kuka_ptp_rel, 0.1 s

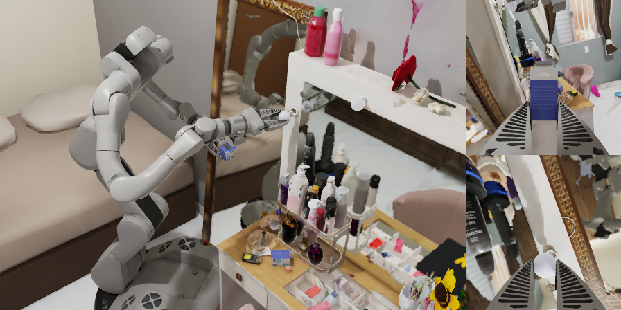R joints -36 -36 -26 -137 -107 35 20, 528 120 647, 65 76 -10, -69 64 33, 40. L joints 112 22 -17 -96 -14 -49 -35, 251 243 337, 82 -54 -19, -57 -79 -21, 51. Camera 904 -1463 1579, -28 78 -56, 94 34 0

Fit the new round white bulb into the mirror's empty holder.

R: PTP_REL {A1 0.05, A2 0.00, A3 -0.07, A4 0.06, A5 -0.06, A6 -0.03, A7 -0.02}
R: GRIP(37.2)
L: PTP_REL {A1 0.00, A2 0.01, A3 0.12, A4 -0.03, A5 0.05, A6 -0.05, A7 -0.09}
L: GRIP(49.1)
